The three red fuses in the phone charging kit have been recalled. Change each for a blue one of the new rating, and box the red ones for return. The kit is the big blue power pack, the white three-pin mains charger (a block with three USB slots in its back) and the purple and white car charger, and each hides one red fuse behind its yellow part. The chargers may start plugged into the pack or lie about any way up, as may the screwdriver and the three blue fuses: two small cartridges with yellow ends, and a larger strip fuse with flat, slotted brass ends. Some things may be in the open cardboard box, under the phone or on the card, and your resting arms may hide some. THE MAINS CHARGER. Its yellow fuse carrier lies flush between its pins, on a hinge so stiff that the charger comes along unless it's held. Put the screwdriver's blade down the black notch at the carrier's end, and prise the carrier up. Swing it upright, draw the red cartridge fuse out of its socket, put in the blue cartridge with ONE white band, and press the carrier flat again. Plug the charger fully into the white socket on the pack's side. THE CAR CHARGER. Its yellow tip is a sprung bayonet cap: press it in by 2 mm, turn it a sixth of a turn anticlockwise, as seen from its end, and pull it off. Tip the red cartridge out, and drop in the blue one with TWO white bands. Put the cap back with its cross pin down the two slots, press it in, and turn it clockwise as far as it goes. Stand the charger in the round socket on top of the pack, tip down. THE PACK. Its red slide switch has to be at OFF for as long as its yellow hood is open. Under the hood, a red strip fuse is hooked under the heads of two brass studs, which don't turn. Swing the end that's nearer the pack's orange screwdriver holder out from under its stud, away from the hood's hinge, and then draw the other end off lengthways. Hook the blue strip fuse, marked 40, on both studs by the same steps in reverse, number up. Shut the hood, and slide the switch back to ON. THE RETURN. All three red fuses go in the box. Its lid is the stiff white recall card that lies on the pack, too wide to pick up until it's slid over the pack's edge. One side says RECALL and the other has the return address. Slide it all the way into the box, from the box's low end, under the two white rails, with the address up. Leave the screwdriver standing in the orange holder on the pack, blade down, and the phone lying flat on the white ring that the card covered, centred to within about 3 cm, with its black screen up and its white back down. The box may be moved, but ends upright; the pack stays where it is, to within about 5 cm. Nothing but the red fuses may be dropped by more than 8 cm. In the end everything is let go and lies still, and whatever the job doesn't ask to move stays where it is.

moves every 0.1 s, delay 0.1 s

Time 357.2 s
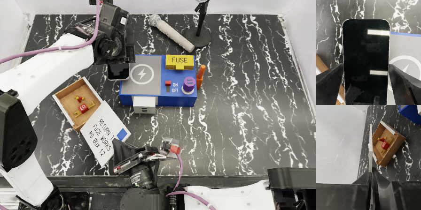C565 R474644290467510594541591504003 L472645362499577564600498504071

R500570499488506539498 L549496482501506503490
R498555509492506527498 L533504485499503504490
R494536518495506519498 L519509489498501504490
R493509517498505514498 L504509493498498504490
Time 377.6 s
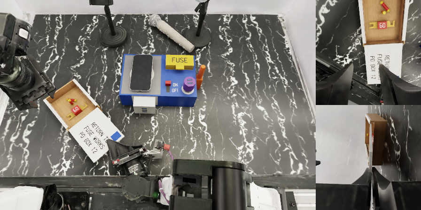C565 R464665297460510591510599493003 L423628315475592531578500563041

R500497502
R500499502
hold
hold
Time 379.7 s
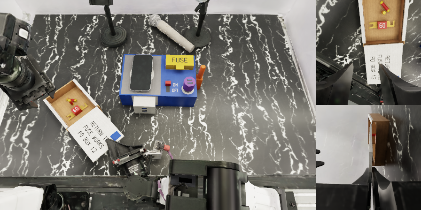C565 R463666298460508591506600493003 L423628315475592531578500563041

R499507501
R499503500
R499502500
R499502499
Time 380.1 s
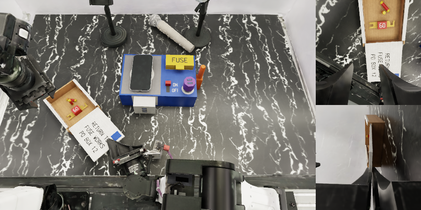C565 R463667298460509591506600493003 L423628315475592531578500563041

R499502499
R499502499
R499502499
R500502499
R500502499
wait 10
R500501500500500499514
R500501500500500499508
R500501501500500499506
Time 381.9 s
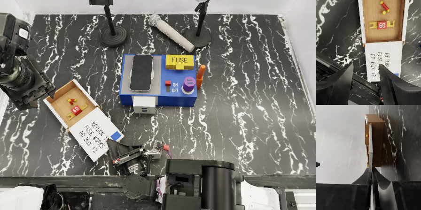C565 R463668298460510591508599493013 L423628315475592531578500563041

R499498501
R497497503
R495496505
R493496507
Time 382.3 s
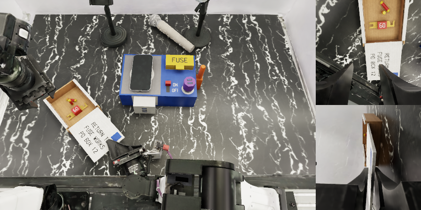C565 R463669298459510591509599493010 L423628315475592531578500563041

R492496509
R492497510
R491497510
R491497510500500501505
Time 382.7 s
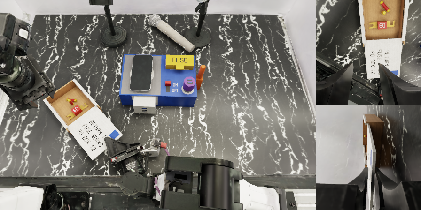C565 R461668301460510591509599493010 L423628315475592531578500563041

R490497510500500501505
R490497510500500501507
R490498511
R490497511500500501505
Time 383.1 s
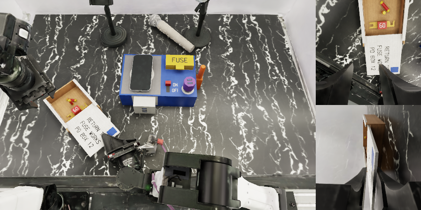C565 R458668303460510591509599493017 L423628315475592531578500563041

R490496512
R492495508
R495495505
R497497502
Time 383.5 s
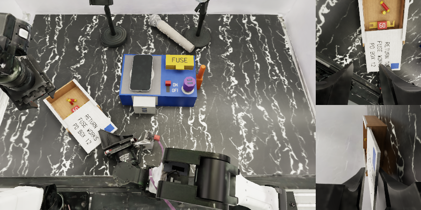C565 R456668306460510591509599493020 L423628315475592531578500563041

R498497502
R498496502
R498495502
R498495502
R499496502
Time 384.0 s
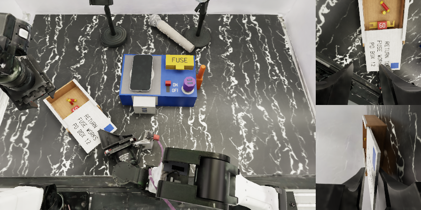C565 R456668306459510591509599493020 L423628315475592531578500563041

R500497501
R500498501
hold
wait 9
R500499500500500501524
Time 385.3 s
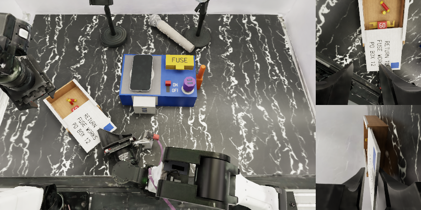C565 R456668306460510591508599493020 L423628315475592531578500563041

R500499500500500501524
R501498500500501502518
R503497500500503502500
R508499488 L500500498500495500500
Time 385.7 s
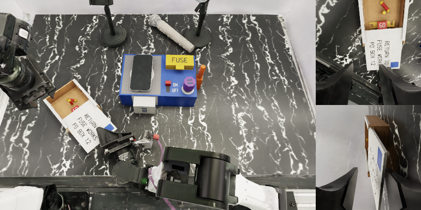C565 R455667306460509591507599493044 L423628315475592531578500563041

R513501475500502500500 L500501495499491500500
R522496468500501499500 L521501483499490499500
R530491463499499497500 L542501472499491498500
R536477474499499496500 L561500465501493497500
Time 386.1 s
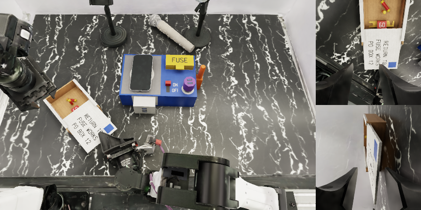C565 R459668299459510591509599493044 L428629313475592530575499566041

R538468484498499495500 L567499462503493496500
R538457508497501496500 L563507466505492496500
R538455525496502495500 L561517470506492496500
R543459538494503494500 L546539477505492498500
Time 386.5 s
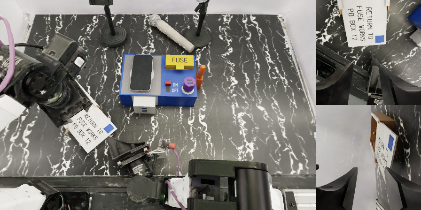C565 R469653298458511590509599493044 L452631302481593532578494563041

R548467542493502492500 L535553485505491499500
R554476534492501491500 L520567495505490501500
R557482526491500491500 L514571502505491501500
R558487519491500493500 L510570504505493501500
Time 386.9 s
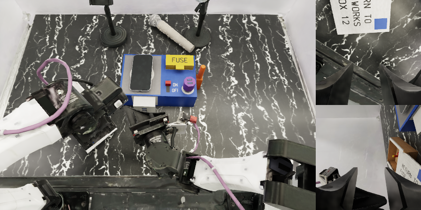C565 R484635314464513593507599489044 L459651295477593529575498566041

R557489514492501494500 L508567504505495502500
R544499506493500495500 L504555503504497502500
R530508501494500495500 L501544502504498502500
R515519496494498494500 L501524504504499501500
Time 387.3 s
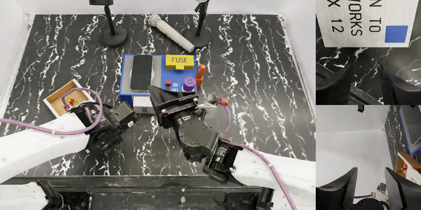C565 R499624320468513594504599487044 L459672293473593526573503568041

R507524495494498494500 L502510505505499500500
R505521494495499495500 L502501506505499501500
R505517495496499496500 L499499503504499502500
R505515495496500497500 L497499501502500503500
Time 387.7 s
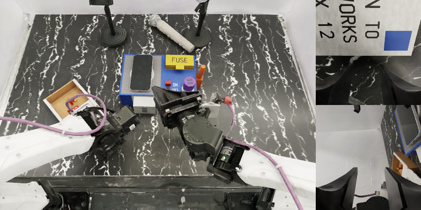C565 R500627320467517593508599485044 L461674295474592528573499569041

R505514495497500498500 L496499500502500503500
R505511496497500498500 L496500500
R503506497 L497500499
L497500499
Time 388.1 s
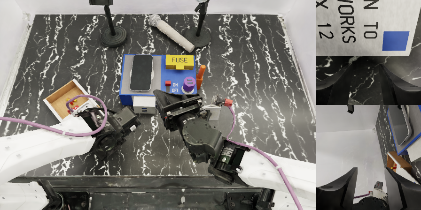C565 R501631319467521592511598482044 L460674295473591530573499569041

L497500498
L497500498
L497500498
L498501498
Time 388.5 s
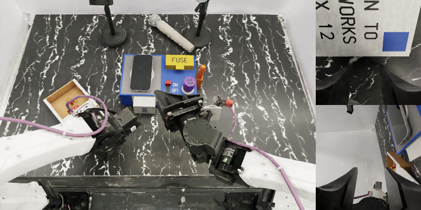C565 R502630319467521592510598482044 L460674295472591530573499569041

L499500498
L499501499
hold
hold
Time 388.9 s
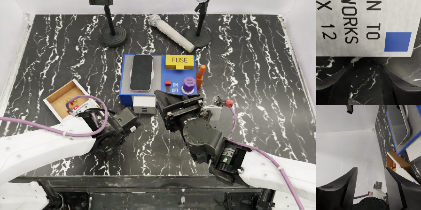C565 R502630319467521592510598482044 L459674295471591530573500569041

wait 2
L495500504499502499500
L489500509499504499500
L486499514500504499500
L487497519501504498500
L490495522502504497500
L490495523502504496500
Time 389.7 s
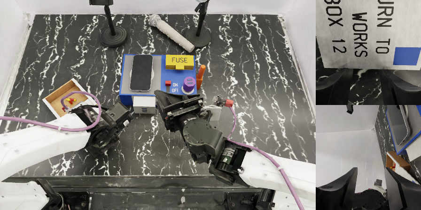C565 R502630319467521592510598482044 L453675298469591528573504569041

L490496523502504497500
L490496523503504497500
L491495523503505497500
L490495524503504496500
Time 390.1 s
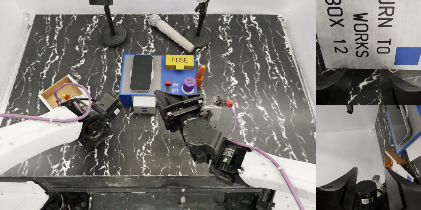C565 R502630319467521592510598482044 L448675303469591527573505569041

L490495524503504496500
L491496525503504496500
L492496525503504496500
L492496526503504496500
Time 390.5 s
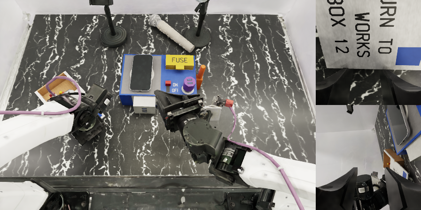C565 R502630319467521592510598482044 L442675307469591527572505569041

L494496526503503496500
L496495525503503496500
L499494525504503496500
L501492526505503495500
